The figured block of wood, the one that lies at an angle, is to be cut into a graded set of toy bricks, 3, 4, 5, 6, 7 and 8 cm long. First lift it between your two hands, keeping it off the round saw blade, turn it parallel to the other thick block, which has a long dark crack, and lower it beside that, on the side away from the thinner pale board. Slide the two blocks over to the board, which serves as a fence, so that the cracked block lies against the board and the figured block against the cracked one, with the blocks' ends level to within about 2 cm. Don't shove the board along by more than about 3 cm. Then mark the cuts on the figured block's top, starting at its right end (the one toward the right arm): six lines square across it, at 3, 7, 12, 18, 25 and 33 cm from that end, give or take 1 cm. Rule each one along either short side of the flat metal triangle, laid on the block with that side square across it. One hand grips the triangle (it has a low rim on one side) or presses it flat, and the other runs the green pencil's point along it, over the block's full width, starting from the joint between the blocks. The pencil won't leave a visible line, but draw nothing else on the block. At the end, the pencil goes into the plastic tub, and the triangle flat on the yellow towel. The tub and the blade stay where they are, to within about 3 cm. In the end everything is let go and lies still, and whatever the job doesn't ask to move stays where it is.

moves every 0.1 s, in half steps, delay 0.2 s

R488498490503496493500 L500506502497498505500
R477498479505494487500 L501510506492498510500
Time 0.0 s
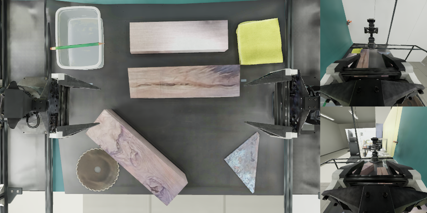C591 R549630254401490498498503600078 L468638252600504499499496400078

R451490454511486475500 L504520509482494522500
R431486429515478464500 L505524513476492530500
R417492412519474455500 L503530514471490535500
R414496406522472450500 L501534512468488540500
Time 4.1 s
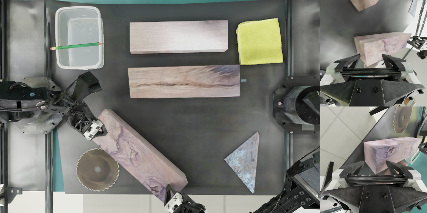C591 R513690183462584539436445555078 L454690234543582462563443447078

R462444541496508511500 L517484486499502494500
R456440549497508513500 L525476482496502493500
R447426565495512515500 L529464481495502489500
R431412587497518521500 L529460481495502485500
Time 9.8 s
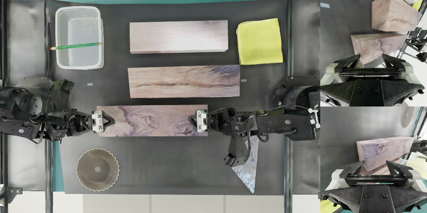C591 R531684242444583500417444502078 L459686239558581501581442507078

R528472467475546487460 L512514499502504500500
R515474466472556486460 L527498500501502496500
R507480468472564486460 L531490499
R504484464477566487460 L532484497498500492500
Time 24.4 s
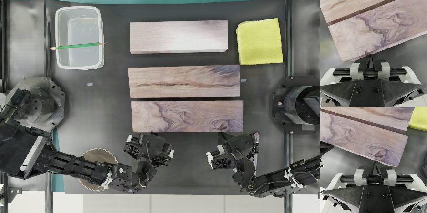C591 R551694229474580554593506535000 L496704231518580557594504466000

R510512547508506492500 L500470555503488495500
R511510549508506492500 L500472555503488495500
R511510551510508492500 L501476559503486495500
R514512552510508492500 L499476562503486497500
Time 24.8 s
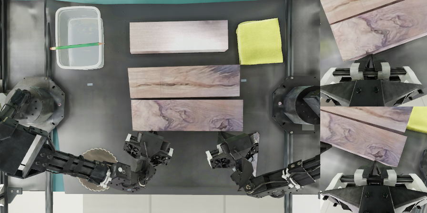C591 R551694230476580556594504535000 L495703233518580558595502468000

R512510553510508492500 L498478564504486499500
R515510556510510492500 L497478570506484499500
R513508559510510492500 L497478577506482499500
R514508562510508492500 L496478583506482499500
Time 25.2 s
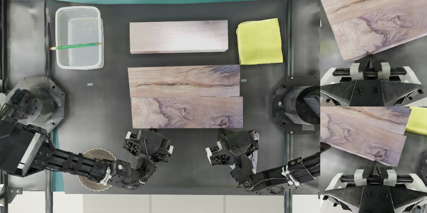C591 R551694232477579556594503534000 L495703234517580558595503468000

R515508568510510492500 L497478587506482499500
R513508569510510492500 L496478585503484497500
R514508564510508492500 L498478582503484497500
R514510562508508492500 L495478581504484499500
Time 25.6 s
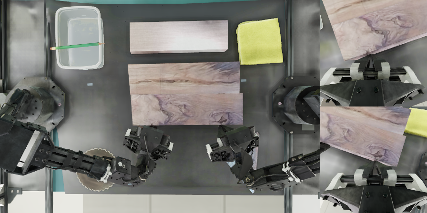C591 R551694235477579557594502534000 L495703237517579559595503469000

R514508562508508492500 L495478579504484499500
R514508562508508492500 L497478580505484497500
R514508564510508492500 L495478581505484497500
R514510564510508492500 L495478581503486497500
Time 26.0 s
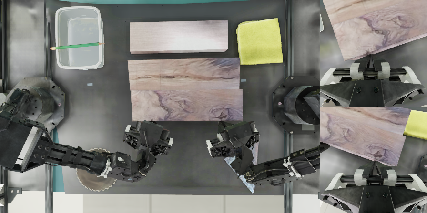C591 R551694239477579557594502534000 L495703241516580558595503470000

R514508564508508492500 L496478583503484497500
R514510564508508492500 L495478581503484497500
R514508564508510492500 L495478581506486499500
R514508562508508492500 L493478581506486499500
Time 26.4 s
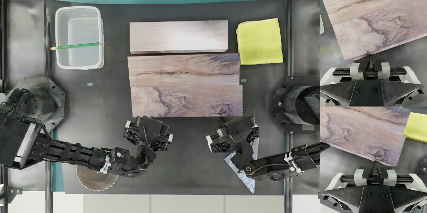C591 R551694242477579557594502535000 L495702244516580558595502470000

R516508562508508492500 L493478581503486497500
R516508562508508492500 L493480581503484497500
R516508562510510492500 L493478581503484497500
R518510562510510492500 L492480582504484499500
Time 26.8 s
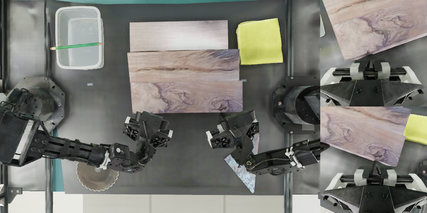C591 R551694245477579556594502535000 L495702247517580558595502470000

R515508560508508492500 L492478582506486499500
R516510562508508492500 L492478582505486497500
R516508554508508492500 L492478575503484497500
R517510549508508490500 L493480569503484497500
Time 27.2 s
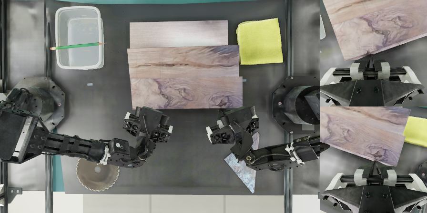C591 R551694249477579557594502535000 L495702250516580558595502470000

R514508534507506492500 L499478549503488497500
R509508521503504495500 L503476530501492494500
R503506503502502498500 L506476507499496494500
R500506484500498498500 L509474484496498493500
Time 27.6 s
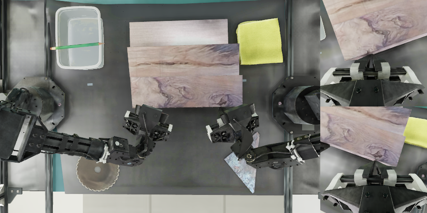C591 R551694249477579556594502535000 L495702251517580558595502469000

R500506471 L510474473498498492500
R502508463 L508478463498498492500
R505508476 L504480470499500494500
R506508490 L502484483
R506510501 L503484495
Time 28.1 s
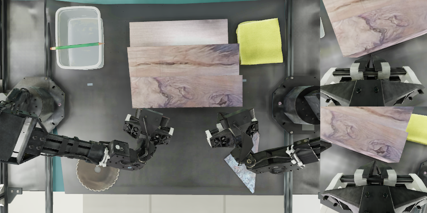C591 R550693245476580555593504536000 L496701247518580557595501470000

R507510503 L502486498
R505510503 L502484498
R507508503 L502486498
R507510503 L502484500
R507510503 L502484500
R506510501 L502486498
R507510503 L503486497
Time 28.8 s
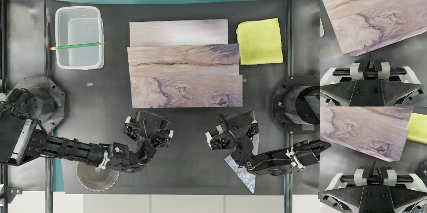C591 R551693244476580555593504536000 L496701246518580557595501469000

R507510503 L503486497
R505508503 L502488498
R507510503 L502488498
R507510503 L502488498
R505510503 L502488498
R507510503 L503490495
R507510503 L502490498
R505508503 L502490500
R507510503 L502492500
R507510503 L502490500
R507510503 L502492500
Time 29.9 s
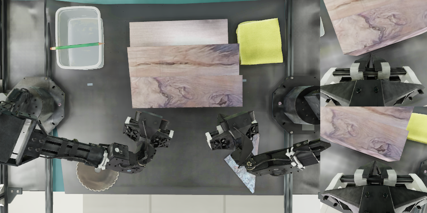C591 R550693244476580555593504536000 L496700246518580557595500470000

R507510503 L502494498
R507510503 L500494498
R507510505 L500494500
R504506501 L500494500
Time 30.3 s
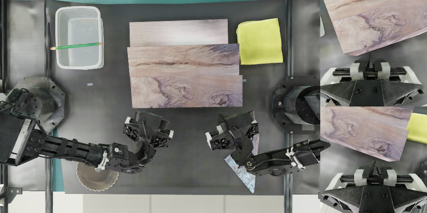C591 R550693244476580555593504536000 L496700246518580557595499470000

R504504501
R505504503 L500496500
hold
hold
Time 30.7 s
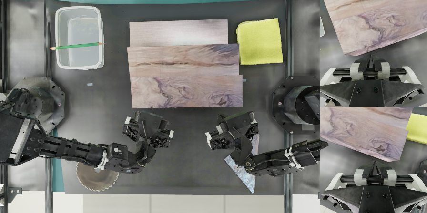C591 R551694244477580556593502536000 L496699246519580557595499470000

R503504503
R502504502
R502504502
hold
R507496494499498496540 L500484500500500500533
R511488487499494494540 L498470498500500500533
R519478475495480487532 L495434497496494499523
R523468466490468482512 L493406497494490499505
R525468464486458474500 L483398508484472500500
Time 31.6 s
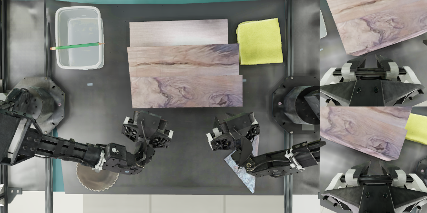C591 R553694243478581555592499538036 L495696246518580557596499471030

R525472466483452471500 L473404518473456500500
R523482466481448471500 L457434548465436498500
R521490465480444474500 L446460569457426493500
R523498466481442478500 L436480582455420490500
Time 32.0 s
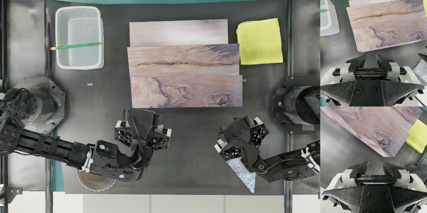C591 R557689237479588543577488563043 L491679246509586550599496489033

R528504467481442480500 L429492585454420488500
R527506465480442484500 L426500584458420485500
R527508465480440486500 L426504582459420480500
R525508466481440490500 L425510578462420476500
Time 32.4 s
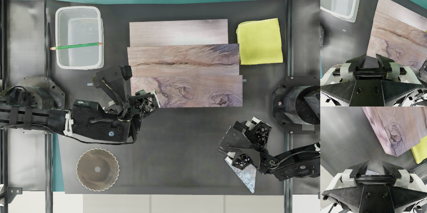C591 R561688231480595525545486588043 L480674259498596527592491538033

R527508463482438492500 L425514578463420473500
R525506464481438498500 L427514578467420470500
R526506461480438500500 L427514578468420468500
R525512464483440506500 L425514578472420465500
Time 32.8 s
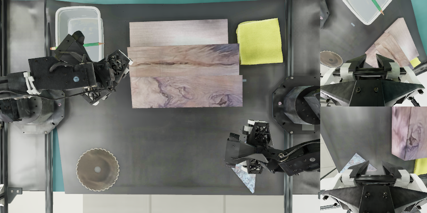C591 R566690226481598508506493600043 L467673273507600506562490578033

R523516464483438508500 L426516580476418464500
R521528465485438514500 L426524584480424467500
R521538467485440516500 L426532584483432469500
R518548471487452515500 L434550574487454478500
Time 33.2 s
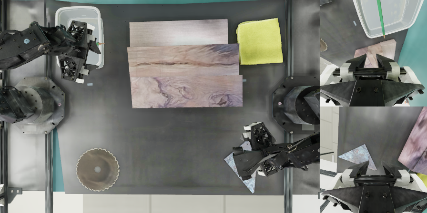C591 R570692220479597490466502594043 L454673287529596501516494598033

R515554474489464515500 L441566566489470488500
R510548481494480510500 L462564543491484496500
R506540489497490505500 L477558526491492498500
R503524493 L492540512492496500500
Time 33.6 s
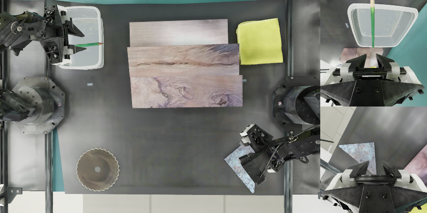C591 R572700216475594478440503580043 L443679300540591507491497600033

R502514498 L497528503492496502500
R502506498 L498520502492496502500
R502504498 L498518502492498502500
R503504497 L498518502492498502500
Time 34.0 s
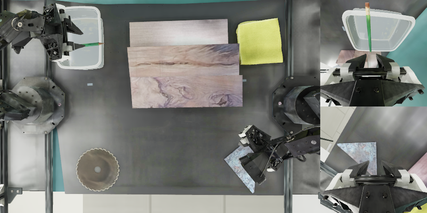C591 R573704215474594477438502578043 L441683302540591507489497599033

L500518500494496499500
L498518502494496499500
L498518502494496501500
L498516502494498501500
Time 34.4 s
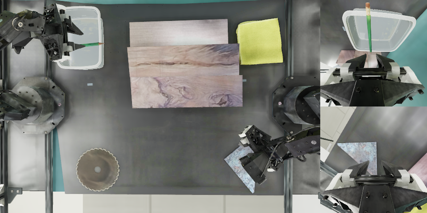C591 R573704215474594477438502578043 L441683302540591506489498599033

L498516502494498501500
L498516502494496501500
L498516500492498502500
L498516502494498501500
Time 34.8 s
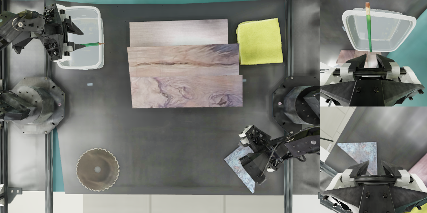C591 R573704215474594476438503578043 L441683302541591506489498599033

L498516502494496501500
L498516502494496501500
L498516502494498501500
L498516502494498501500
L498516502494496501500
R496508501 L500526500494498501500
R496516499 L502534500494498501500
R494528499500498500500 L505552497492498502500
R492536502 L509566494492498502500
R494534501 L511566493492498502500
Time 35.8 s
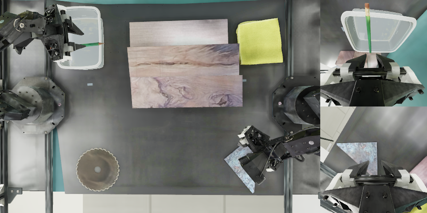C591 R573706214474594476437502577043 L441685302540591507489498599033

R495526505 L508562492494500501500
R497518505 L505548495494498499500
R497512507 L501538494492498502500
R502512508 L501526494492498502500
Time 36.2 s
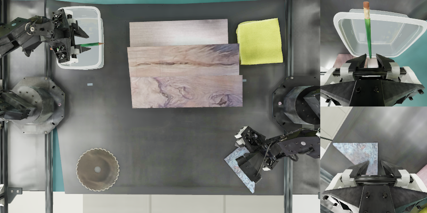C591 R572711213474593475436503577043 L443693302541591507489498599033

R502512510 L499524494492498502500
R505512511503502495460 L499520494494498501468
R505514513503502495460 L499520494494498501468
R503512514503502495472 L499516496494500501482
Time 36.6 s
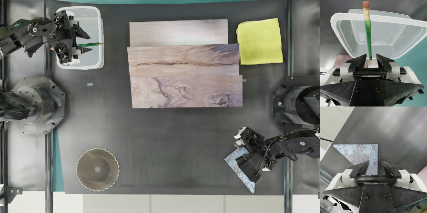C591 R571711212473593474436503577036 L443695302541591506489498599026

R505512513505502495486 L499518494492500502493
R505512513505502495486 L499518496492498502493
R505512513503502495486 L499518496494498501493
R505512515503502495490 L497518497494498501493
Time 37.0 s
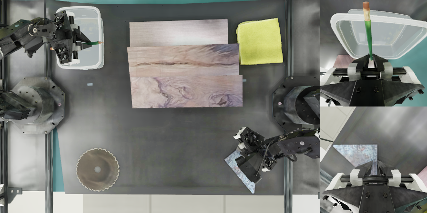C591 R571711212473592473436503576015 L443695302541591506489498599008

R507512513505502495490 L499518496492498502493
R507512515505502495490 L499518494492498502493
R507512513505502495490 L499518496494498501493
R505496513503502495490 L499502496495498503493
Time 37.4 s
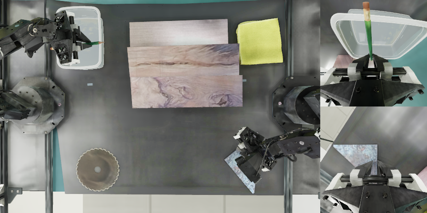C591 R571711212473592473435503576015 L443695302541591506489498599008

R505480513503502495490 L497488497495500503493
R505442515503504495490 L503460495498516502493
R496404511 L508438498505530503493
R489378517500512502490 L509442496511552506493
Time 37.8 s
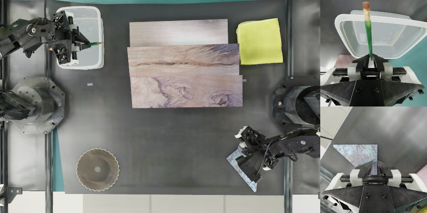C591 R573709214476594475435503576015 L442693301540591505491499600008

R488370527500520502490 L511452495516570509493
R485380551502530502490 L515468495518580508493
R483394571502536502490 L517478494518584508493
R475416598502544502490 L521490491518584508493
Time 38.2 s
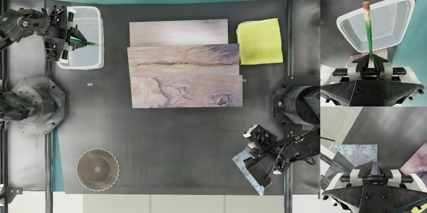C591 R573691217476594478440503580015 L443682300538593501526489596008

R472430613500546502490 L526498488516586509493
R474446625500546502490 L530504485516586507493
R479454628500544502490 L531508485516586507493
R492466629499542504490 L532510487516584507493
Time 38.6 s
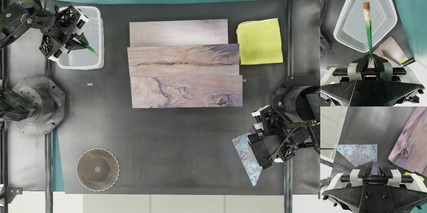C591 R570679234472595487461501592015 L445679297532595495572479566008

R504474630497542505490 L533510484516586507493
R515482632497540505490 L533508484516586507493
R519490631499538504490 L533510484514586507493
R523504620499528504490 L533508484514586507493
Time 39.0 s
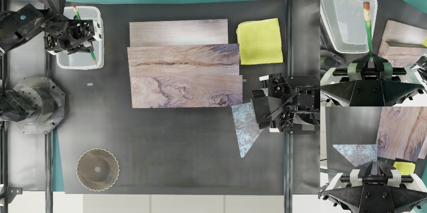C591 R570674257469595494483501599015 L449679294524597492596477515008

R523516612499522504490 L534510486514586507493
R517518584497514505490 L533510484514588507493
R513520557497510503490 L535510484512588508493
R506512525 L535510484512588508493
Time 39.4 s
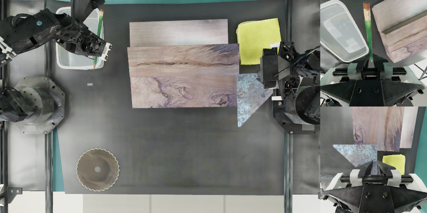C591 R575676278466594499497500600015 L454679291516598492589482459008

R502506510 L535510484510586508493
L535512484510586508493
L535514482510586508493
L537524482508574508493
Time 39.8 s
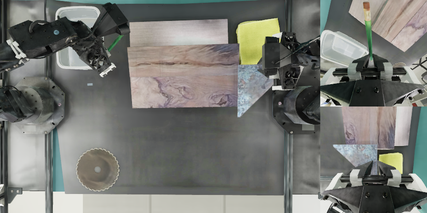C591 R576678282465594500499500600015 L458679288507600495554492416008

L540532479506562509493
L537538482503540505493
L533536484500524502493
L523528493498510502493
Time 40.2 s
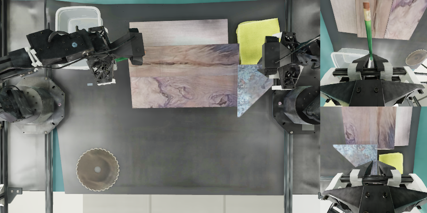C591 R576678283465594499500501600015 L463682284501600499512499401008

L516518498
L510512500
L510512500
L508512500
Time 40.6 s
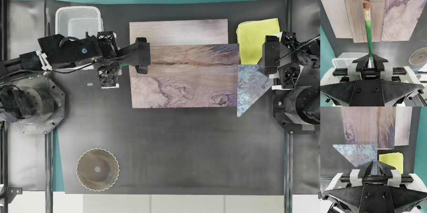C591 R576678283465594499500501600015 L466685283500600500505500400008

L508512500
L508510500
L510510500
L508510498
L510510500
L510510500
L508512500
L508510498
L508510498
L520532496
L529554492
L523562493
L513560493
L503558495
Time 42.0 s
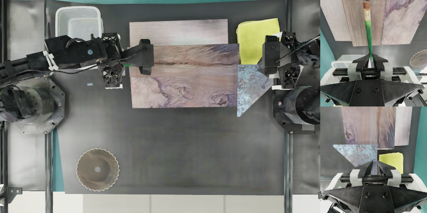C591 R576678283465594499500501600015 L468688283501600500504500400008

L501558496
L499554496
L499556496
L499552494495498503493
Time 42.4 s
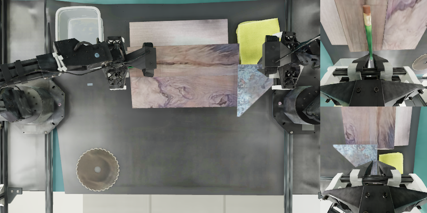C591 R576678283465594499500501600015 L470695283502600501504501400008

L499548494
L503538497
L505532495
L507526496
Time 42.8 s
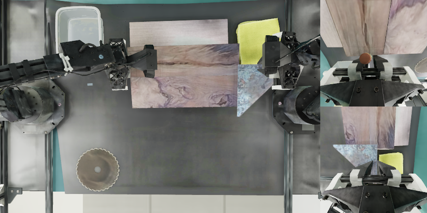C591 R576678283465594499500501600015 L470700283502600501504501400008

L511524495
L511520495
L516516497
L509504496
